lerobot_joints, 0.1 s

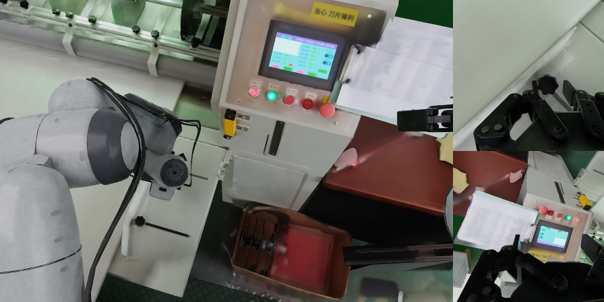R joints -5 -62 -8 -160 -4 126 -10, 349 -302 649, 47 -1 -88, -1 100 -1, 88. L joints 1 64 -5 -105 126 157 27, 549 206 26, 42 23 -88, 46 -89 -1, 42. Camera 110 16 1098, 41 -2 -91, -5 -100 0
{"right_j1.pos": -4.5, "right_j2.pos": -62.2, "right_j3.pos": -7.5, "right_j4.pos": -159.7, "right_j5.pos": -4.1, "right_j6.pos": 125.9, "right_j7.pos": -9.8, "right_grip.pos": 100, "left_j1.pos": 1.2, "left_j2.pos": 63.9, "left_j3.pos": -4.8, "left_j4.pos": -104.6, "left_j5.pos": 126.4, "left_j6.pos": 157.3, "left_j7.pos": 27.3, "left_grip.pos": 48}

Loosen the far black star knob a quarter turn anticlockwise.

{"right_j1.pos": -4.5, "right_j2.pos": -62.2, "right_j3.pos": -7.5, "right_j4.pos": -159.7, "right_j5.pos": -4.1, "right_j6.pos": 125.9, "right_j7.pos": -9.8, "right_grip.pos": 100, "left_j1.pos": 1.9, "left_j2.pos": 64.5, "left_j3.pos": -4.9, "left_j4.pos": -104.2, "left_j5.pos": 128.9, "left_j6.pos": 158.2, "left_j7.pos": 26.1, "left_grip.pos": 48}
